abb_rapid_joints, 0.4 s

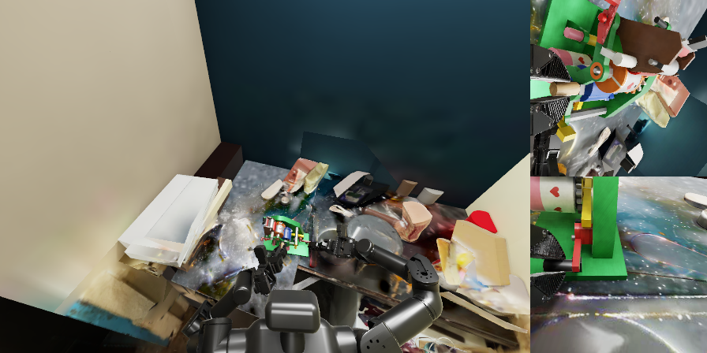R joints -108 -66 132 -101 -151 24 -4, 492 -195 39, 39 62 -68, -13 -69 -71, 14. L joints -14 28 -36 -142 84 28 66, 421 -14 159, 80 -42 -42, -17 -85 50, 16. Camera -75 76 1192, 70 -1 -71, -2 -100 0
T_ROB_R: MoveAbsJ [-108.0,-66.2,131.7,-100.5,-150.6,23.6,-3.7], vmax, fine, tool0;
T_ROB_R: g_MoveTo 14.0;
T_ROB_L: MoveAbsJ [-13.9,28.4,-35.7,-142.4,83.8,27.5,66.3], vmax, fine, tool0;
T_ROB_L: g_MoveTo 16.2;

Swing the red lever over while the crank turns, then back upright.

T_ROB_R: g_MoveTo 0.0;
T_ROB_L: MoveAbsJ [-13.1,29.5,-34.8,-142.5,84.1,27.2,65.5], vmax, fine, tool0;
T_ROB_L: g_MoveTo 0.0;
